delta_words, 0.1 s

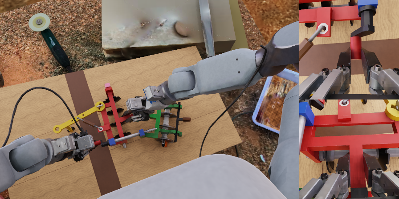R -98 1007 259, -69 69 -21, -30 -1 95, 18. L -195 996 167, 43 87 25, 30 12 -95, 14. Camera 1213, 0 95 32, 100 0 0

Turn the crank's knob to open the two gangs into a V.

R right 4 down 2 near 3 tipright 1 open 15 L right 1 down 4 away 2 tipaway 1 close 14
